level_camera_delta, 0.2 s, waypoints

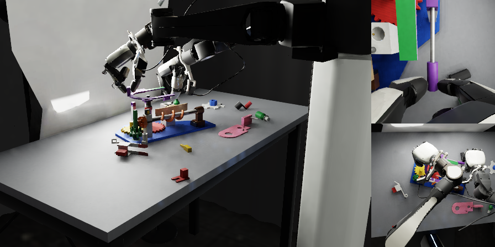R -57 402 1570, -14 99 -10, -59 0 81, 12, tips -13 -91 78, -13 -52 82, -23 -74 14, -41 -74 7, -58 -73 -5. L -190 341 1413, 14 97 18, -98 16 -10, 10, tips 14 -89 75, 14 -53 75, 18 -72 14, 35 -73 4, 53 -71 -3. Camera 492, 0 31 95, 100 0 0

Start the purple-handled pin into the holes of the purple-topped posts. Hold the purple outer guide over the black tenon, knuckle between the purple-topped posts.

R500500500500500500488t500500500i500500500 L500506501501500500490t500500500i500500500r500500500
